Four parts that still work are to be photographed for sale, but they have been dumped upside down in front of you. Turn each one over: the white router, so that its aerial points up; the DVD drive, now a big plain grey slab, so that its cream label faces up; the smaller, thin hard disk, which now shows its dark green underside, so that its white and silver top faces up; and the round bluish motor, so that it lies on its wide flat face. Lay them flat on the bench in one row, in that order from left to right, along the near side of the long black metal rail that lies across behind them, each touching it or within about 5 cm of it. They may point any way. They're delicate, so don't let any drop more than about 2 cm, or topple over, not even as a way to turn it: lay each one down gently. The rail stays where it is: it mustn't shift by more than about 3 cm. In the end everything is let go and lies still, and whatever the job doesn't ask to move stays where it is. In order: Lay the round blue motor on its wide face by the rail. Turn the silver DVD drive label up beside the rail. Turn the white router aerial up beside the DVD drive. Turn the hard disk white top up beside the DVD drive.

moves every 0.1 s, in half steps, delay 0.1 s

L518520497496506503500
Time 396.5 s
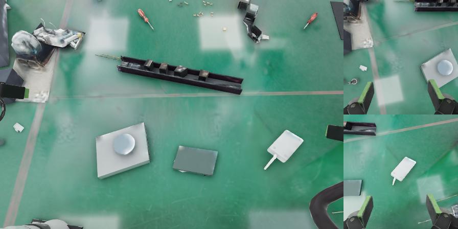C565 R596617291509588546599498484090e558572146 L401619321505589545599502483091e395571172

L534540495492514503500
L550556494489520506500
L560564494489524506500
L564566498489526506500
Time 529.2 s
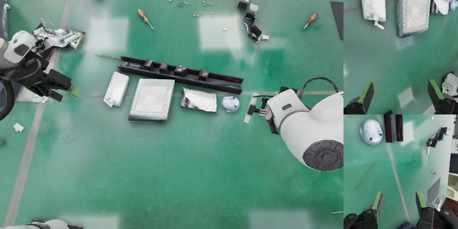C565 R583662334516570569516429568060e575545213 L421657337555583492582444488091e398545237

R499500484
R499498492
hold
hold
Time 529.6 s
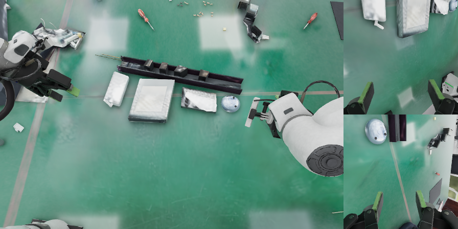C565 R583661332515571569516429569060e576545211 L421657337555583492582444488091e398545237

R499502504
R501504504
R500504502
R500504502
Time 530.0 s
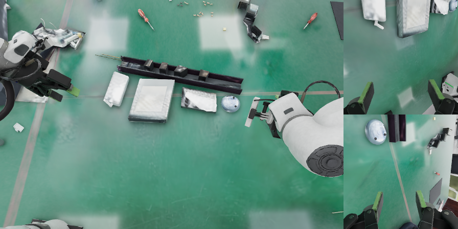C565 R583661332515571569516429569060e576545211 L421657337555583492582444487091e398545237

R500504502
R500504502
R500504502
R500504502
R500504502
R500504502
R500504502
R499502504
R499500504
R499498504
R499498504
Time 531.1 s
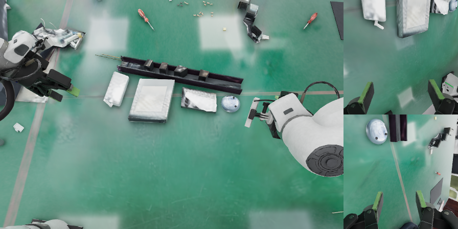C565 R583662332515571569516430569060e576545211 L421657337555583492582444488091e398545237

R499498504
R499498504
R501498504
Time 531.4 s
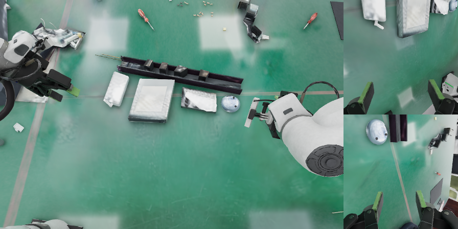C565 R583662332515571569516430569060e576545211 L421657337555583492582444488091e398545237

done
